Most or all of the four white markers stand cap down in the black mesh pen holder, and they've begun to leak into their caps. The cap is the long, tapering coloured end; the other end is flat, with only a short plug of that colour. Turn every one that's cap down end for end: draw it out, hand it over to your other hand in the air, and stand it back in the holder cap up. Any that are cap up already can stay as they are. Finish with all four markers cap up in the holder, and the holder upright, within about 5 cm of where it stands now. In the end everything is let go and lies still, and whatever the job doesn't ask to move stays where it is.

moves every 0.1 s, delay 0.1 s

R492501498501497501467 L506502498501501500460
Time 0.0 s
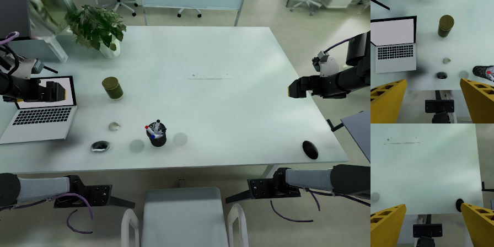C560 R610607350498588547600500503093 L387608342498589546600500505093

R485502495502495502467 L512505497503502499460
R472504491505491503483 L522508494505504499460
R460501487508487504500 L530505491510505499477
R457496486511486505500 L531500492513505499487
R457494487512486507500 L531500493514504499500
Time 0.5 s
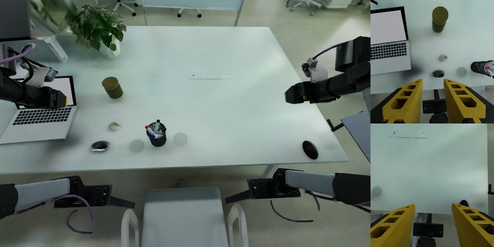C560 R600610347491588548599501516061 L396615338503589546600498497032

R457496488511487508500 L532501496514503498500
R454499489510486508500 L534505496514503498500
R466496493509490507500 L522499500512500498500
R467495494509491507500 L521498500513500498500
R464495493510490508500 L524498501514500497500
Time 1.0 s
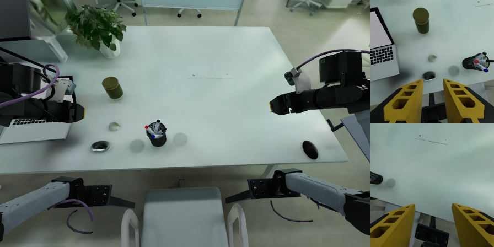C560 R586612342478582552594505533061 L408619335509584554599496489031

R456498489510487508500 L531504496514502497500
R469496492509492507500 L521498499512500497500
R470494494509493507500 L520496501513499497500
R467494494510492508500 L524497501514499496500
R459496490511489508500 L532503497514501496500
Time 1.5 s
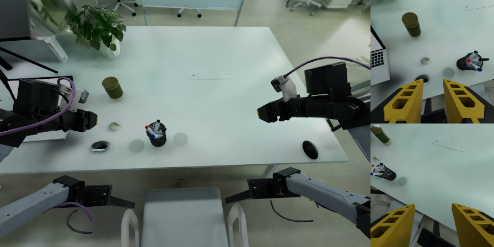C560 R570614336462577551586508550061 L421625331516579560598496479031

R471494495509494507500 L521497500512499496500
R473492497510495507500 L519495503513497495500
R469492497511494508500 L523496502514497494500
R461495492512490508500 L532501497515500494500
R472492496510494507500 L521496500512498494500
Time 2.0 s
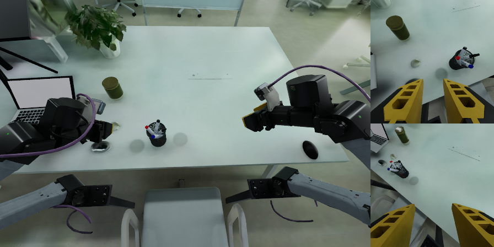C560 R556617330449572548575509566061 L434631326523574564595497470031

R472489498511495508500 L520493503513497493500
R468489497511494509500 L524493503514497493500
R460493492511490510500 L533499498515500493500
R471491496509494509500 L523496501512498493500
R470489498510494509500 L522496504512497493500
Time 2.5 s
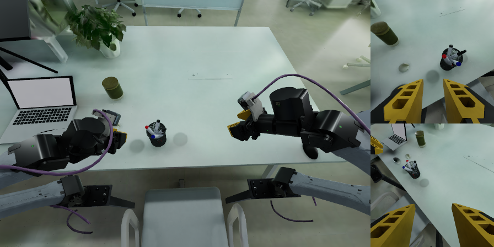C560 R543618325438565544563507577061 L445636322529567569593498462031

R465489497511493510500 L527496503512498492500
R457493493511490510500 L534501498513501493500
R468494497508493508500 L525498500510499493500
R471492500508494508500 L521494503510498492500
R472489499509494508500 L520491504510497492500
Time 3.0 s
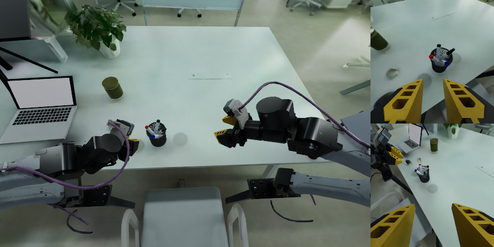C560 R531619322429558541553506584061 L454640320534560573591499459031

R470491496509493507500 L521495501510499493500
R473493496508493506500 L519496501509499494500
R479493499508495506500 L515494502508498494500
R483492500507497506500 L512491503507497494500
R485492500506497505500 L510492503506498494500
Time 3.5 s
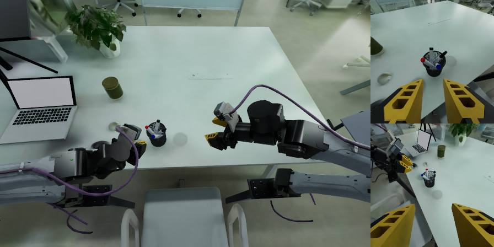C560 R523619319423553537545503589061 L462642318537554575589500455031

R486493500506497505500 L508493503505498495500
R487494500506497504500 L508494502505498495500
R487495499505497504500 L508495502505498496500
R486495498505497504500 L508495501505498496500
R489495499504498504500 L505494502504498496500
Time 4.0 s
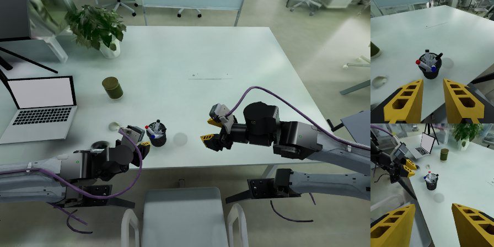C560 R519619318421550535542502591061 L465642318539552576589500454031

R492495500504498504500 L503493503504498496500
R495494501503499503500 L501493504504497497500
R496494501503499503500 L500493503503497497500
R496494501503499503500 L500493503503497498500
R496495501503499503500 L500493503503498498500
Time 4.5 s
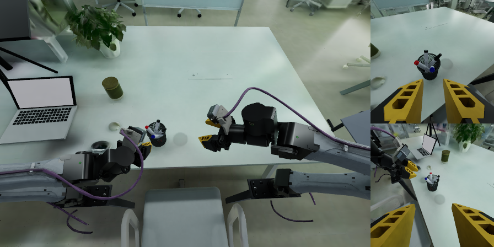C560 R518618318420549535540501591061 L465642318540550577589499455031

R496496501502500502500 L501494503503498498500
R498497500 L501495502502499498500
R498498500 L501497501
hold
hold
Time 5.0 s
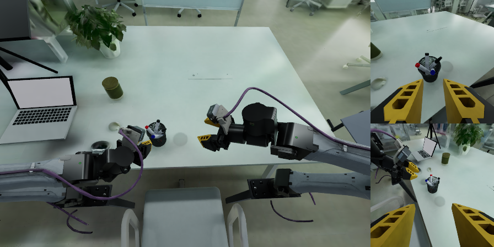C560 R517618318419547535540500592061 L465641319539548579590498456031

hold
hold
hold
L502501504496499501500
L504501509493498502500
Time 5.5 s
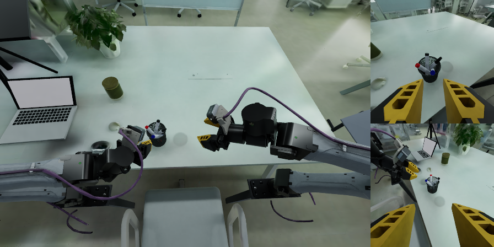C560 R517618318419547536540500592061 L466641319539548579590498456031

L507504514488498504500
L510504518484497503500
L509516514486499501500
L506529507488501501500
L505530504492502500500
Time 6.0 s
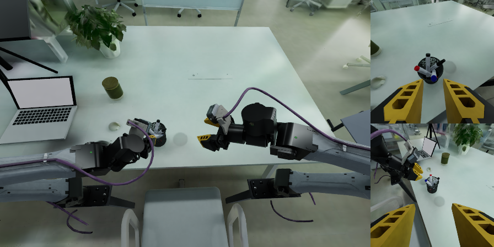C560 R517618318419547536540500592061 L468645325533558575592499460031

L506526505494501499500
L506514505496501497500
L505505504497501496500
L503501503498501496500
L502501502498501498500
